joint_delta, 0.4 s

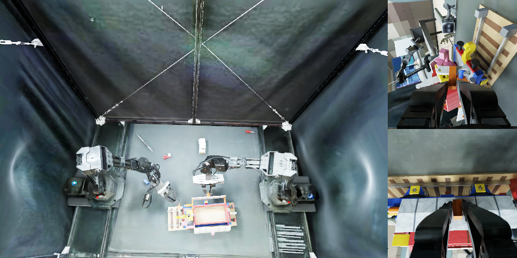R joints -13 18 13 31 71 59, -24 -82 89, -50 -5 -86, 9 -100 0, 11. L joints 16 9 48 79 -60 71, -77 73 122, -70 -63 -34, 42 4 -91, 11. Camera -229 15 1235, 45 -1 -89, 2 -100 2

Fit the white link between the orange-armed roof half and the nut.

R500500500500500500489 L494512487490496500489
